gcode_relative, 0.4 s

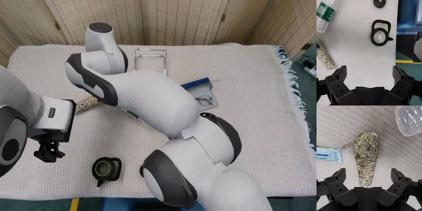R 581 276 89, -19 28 -94, -83 -56 0, 85. L 322 256 301, -2 -2 -100, -100 -3 2, 85. Camera 190 -19 858, 41 3 -91, 6 -100 0

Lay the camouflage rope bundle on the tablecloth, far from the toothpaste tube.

T1 G91 G1 X0.5 Y7.4 Z-22.5 A-0.4 B0.0 C0.4 S84.9
